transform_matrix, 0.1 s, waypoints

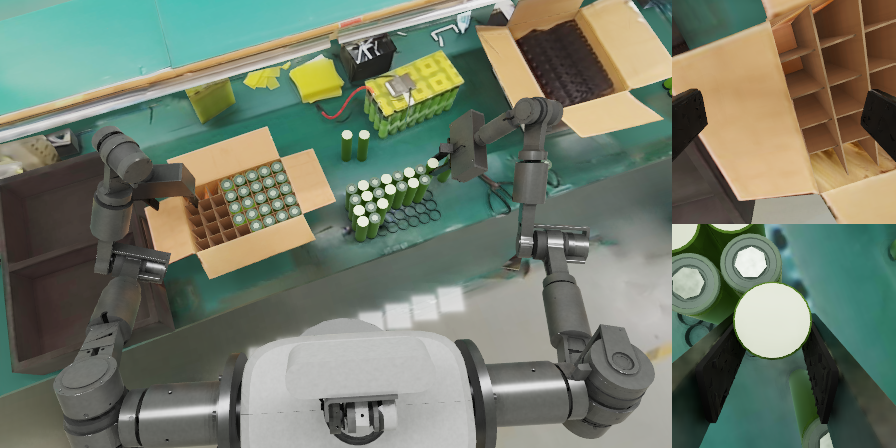R 590 -285 137, 5 46 -89, 99 -11 0, 32. L 482 411 219, 1 -4 -100, 0 -100 4, 94. Camera 38 23 1234, 34 -2 -94, -6 -100 0
right matrix: 0.102 0.994 0.049 0.590 0.881 -0.113 0.460 -0.285 0.462 -0.004 -0.887 0.137; gripper: 0.032
left matrix: 1.000 -0.004 0.011 0.482 -0.003 -0.999 -0.039 0.411 0.011 0.039 -0.999 0.219; gripper: 0.094

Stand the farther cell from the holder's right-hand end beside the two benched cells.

right matrix: 0.095 0.994 0.049 0.610 0.879 -0.107 0.466 -0.277 0.468 -0.001 -0.884 0.141; gripper: 0.000
left matrix: 1.000 -0.003 0.012 0.482 -0.003 -0.999 -0.039 0.411 0.012 0.039 -0.999 0.219
